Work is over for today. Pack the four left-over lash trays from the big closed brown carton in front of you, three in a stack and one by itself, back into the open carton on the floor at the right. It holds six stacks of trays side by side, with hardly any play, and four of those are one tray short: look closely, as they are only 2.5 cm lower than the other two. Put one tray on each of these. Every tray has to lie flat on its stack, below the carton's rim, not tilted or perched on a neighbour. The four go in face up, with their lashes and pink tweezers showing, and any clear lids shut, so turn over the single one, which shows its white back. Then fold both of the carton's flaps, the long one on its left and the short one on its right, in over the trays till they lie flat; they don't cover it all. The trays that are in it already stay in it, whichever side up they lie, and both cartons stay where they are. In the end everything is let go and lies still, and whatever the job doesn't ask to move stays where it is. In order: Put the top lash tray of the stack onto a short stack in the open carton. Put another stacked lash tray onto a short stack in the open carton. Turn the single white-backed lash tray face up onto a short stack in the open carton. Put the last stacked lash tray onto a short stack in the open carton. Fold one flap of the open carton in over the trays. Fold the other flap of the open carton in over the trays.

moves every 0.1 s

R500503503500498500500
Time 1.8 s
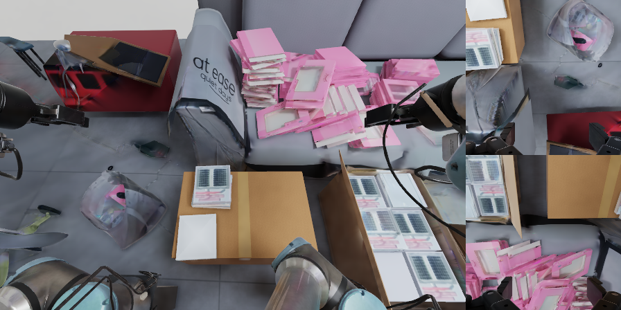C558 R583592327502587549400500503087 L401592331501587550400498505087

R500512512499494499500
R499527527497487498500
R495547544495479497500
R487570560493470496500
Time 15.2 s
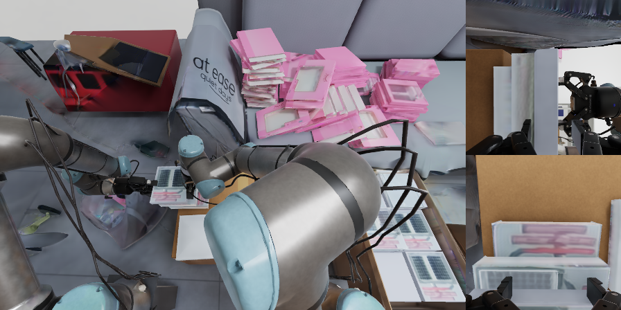C558 R452705338483599500499500400087 L418701338600500500500400500052

R502498500
R504496500
R505495500
R505494501
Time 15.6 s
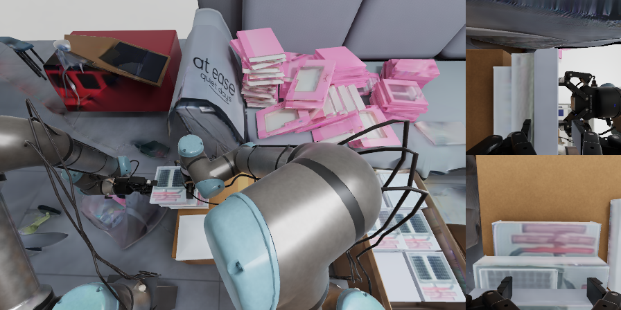C558 R452705338483599500499499400087 L418701338600500500500400500052

R506495501
R505496500
R505496500
R505496500
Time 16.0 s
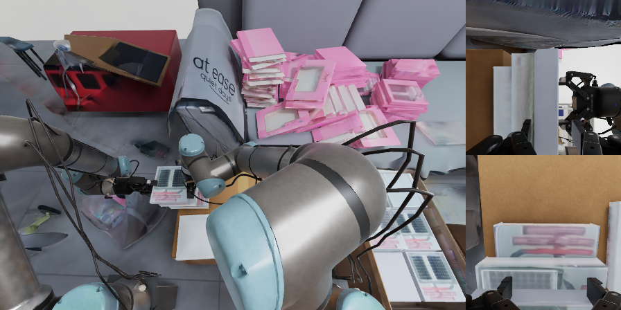C558 R453704338483599500499500400087 L418701338600500500500400500052

R505496500
R505496500
R505496500
R505496500
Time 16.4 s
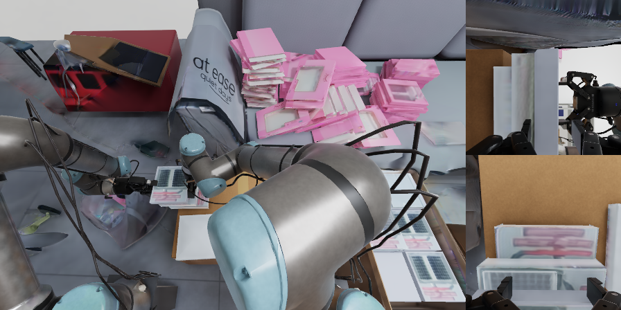C558 R453703338483599500499500400087 L418701338600500500500400500052

R504496500
R504497500
R504497500
R505497500
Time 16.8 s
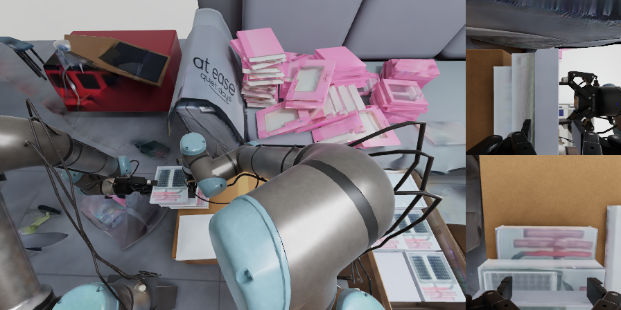C558 R454702338483599500499500400087 L418702338600500500500400500052

R504497500
R503497500
R503498500
R502499500
R502499500
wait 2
R504502495
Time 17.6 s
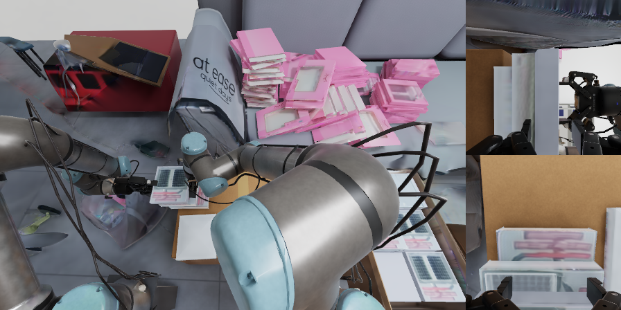C558 R455702338483599500499500400087 L418702338600500500500400500052

R513508482
R526516463
R540524441
R554529420
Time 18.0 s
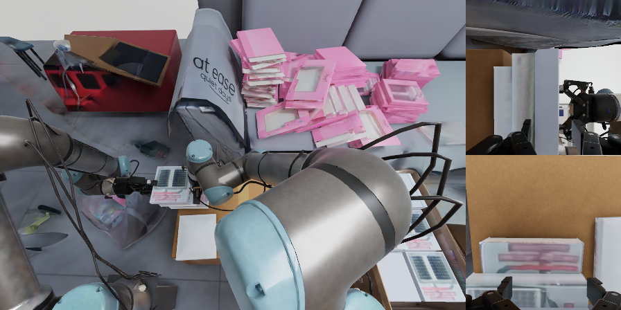C558 R460705330483599500499499400087 L418702338600500500500400500052

R564531403
R569529393
R554521415
R551516417
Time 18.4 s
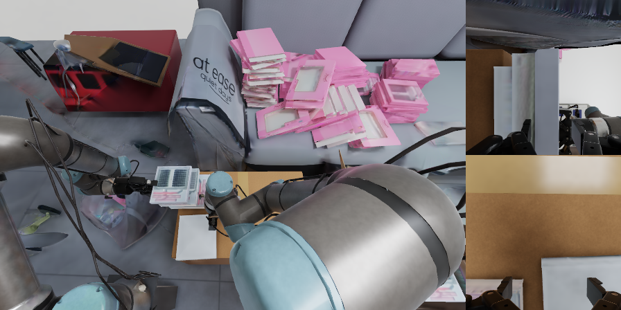C558 R475712307483599500499499400087 L418702338600500500500400500052

R545512426
R536508439
R526505457
R516503474
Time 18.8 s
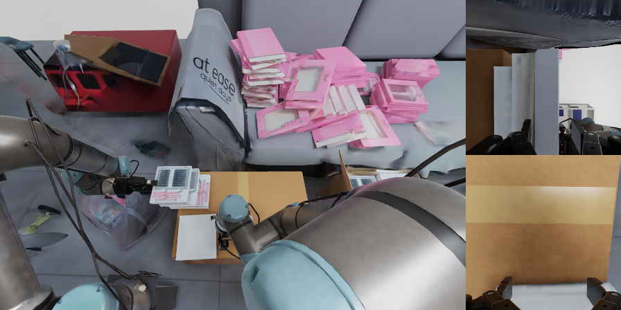C558 R484714292483599500499499400087 L418702338600500500500400500052

R508501486
R503501494
R501500497
hold
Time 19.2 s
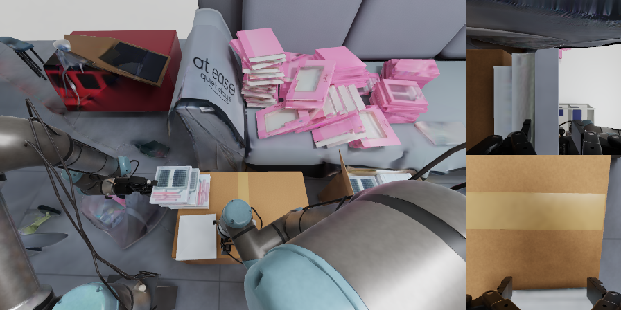C558 R486715290483599500499500400087 L418702338600500500500400500052

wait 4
L499502502
L498503504
L496505506
L496507506
